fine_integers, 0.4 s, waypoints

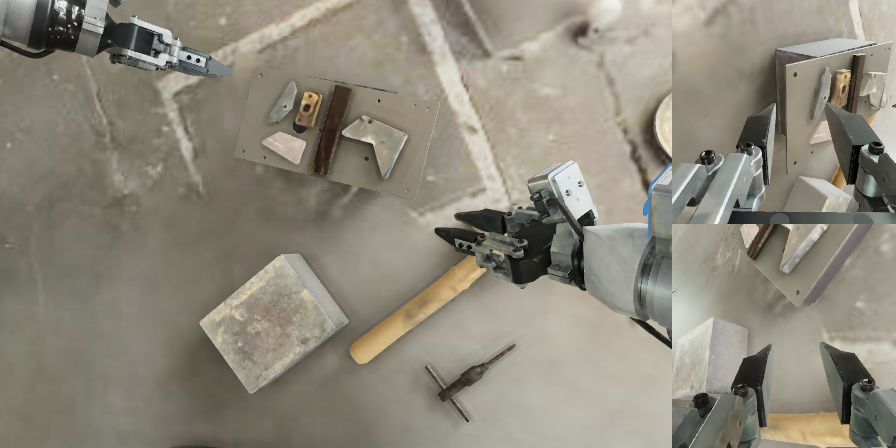R 317 -162 86, 19 81 -55, 48 -57 -67, 32. L 487 102 103, -16 -69 -70, -16 -68 71, 33. Camera 308 -201 728, 1 25 -97, 1 -97 -25
31657,-16163,8640,-21539,-4512,-4972,3235,48712,10151,10256,23373,-2687,-1051,3331

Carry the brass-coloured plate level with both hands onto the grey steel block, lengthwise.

32651,-15748,9040,-21899,-652,-5002,3246,48709,10351,10256,23420,-2739,-1064,3190
